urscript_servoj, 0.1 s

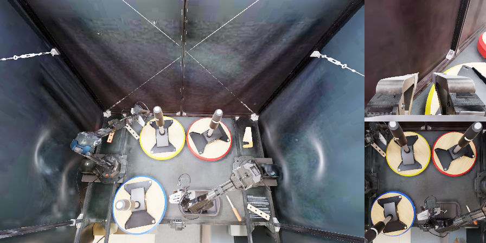R joints 30 26 -4 -38 63 130, -141 23 92, 41 39 -83, -18 92 35, 19. L joints 70 0 48 53 -33 -36, 375 229 138, 61 -68 -41, -75 -66 0, 19. Camera -217 9 1240, 43 -1 -90, 2 -100 2
servoj([0.5223, 0.4608, -0.0636, -0.6623, 1.0919, 2.2740]) # right
rq_move(176) # right
servoj([1.2232, -0.0040, 0.8433, 0.9229, -0.5772, -0.6292]) # left
rq_move(176) # left

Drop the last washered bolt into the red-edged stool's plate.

servoj([0.5331, 0.3737, 0.0256, -0.5259, 1.0800, 2.3756]) # right
rq_move(177) # right
rq_move(177) # left
